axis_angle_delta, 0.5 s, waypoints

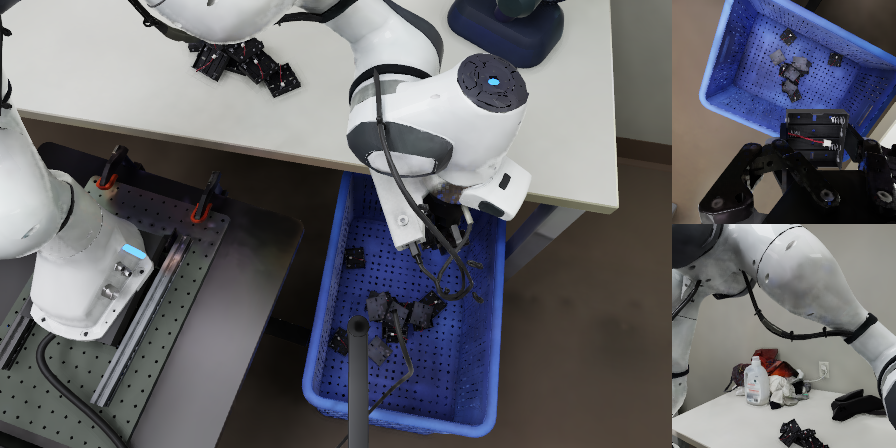R 173 -537 115, -2 -2 -100, 85 53 -3, 58. Camera -152 -481 831, 37 12 -92, 30 -95 0

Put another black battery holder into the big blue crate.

position: 0.5 -0.1 -0.2; rotation: 0.38 -0.68 0.63 1.6; gripper: 1.8
